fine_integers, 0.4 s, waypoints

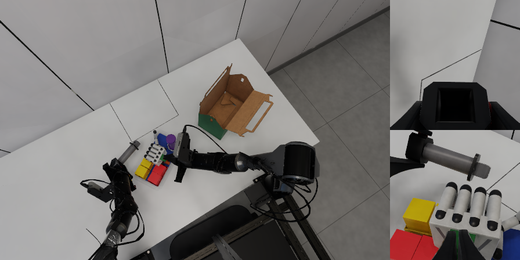R 289 19 161, 59 66 -46, 74 -67 0, 0. L 366 193 126, 82 -9 -57, 57 17 80, 44. Camera 79 19 1038, 27 -16 -95, -51 -86 0
28864,1885,16101,-21636,-9636,-13182,0,36597,19327,12575,14941,16943,6848,4449

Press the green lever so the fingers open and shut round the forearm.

28860,1889,16102,-21646,-9619,-13166,0,37497,16244,11695,13567,18104,6304,35
